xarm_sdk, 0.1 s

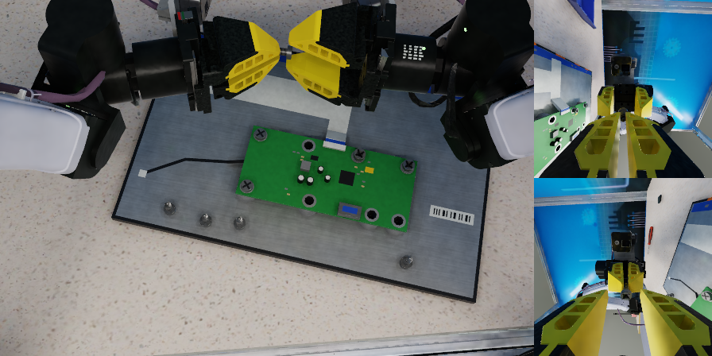R 332 -40 168, 19 98 1, -2 1 -100, 40. L 335 -8 166, 12 -99 -2, 5 -2 100, 6. Camera -19 31 711, 37 -5 -93, -8 -100 2
right.set_servo_cartesian([332.5, -40.4, 168.4, -89.4, 1.0, -10.7])
right.set_gripper_position(366)
left.set_servo_cartesian([335.2, -8.5, 166.2, 91.3, 2.7, 7.0])
left.set_gripper_position(57)

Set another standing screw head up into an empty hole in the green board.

right.set_gripper_position(367)
left.set_servo_cartesian([335.9, -8.3, 167.9, 91.3, 2.8, 7.0])
left.set_gripper_position(0)
